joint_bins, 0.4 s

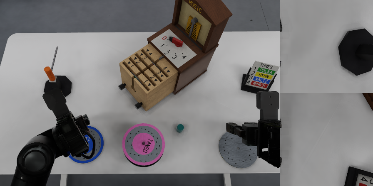R joints 4 -57 5 -116 -91 52 -44, 416 -329 43, 50 1 -87, 1 -100 -1, 44. L joints -2 17 -10 -117 84 46 89, 420 228 41, 43 26 -87, 51 -86 0, 44. Camera 139 -4 858, 44 1 -90, 0 -100 -1

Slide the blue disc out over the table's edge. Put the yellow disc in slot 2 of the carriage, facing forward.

127 134 139 137 148 122 139 120 131 129 123 139 113 121 110 120
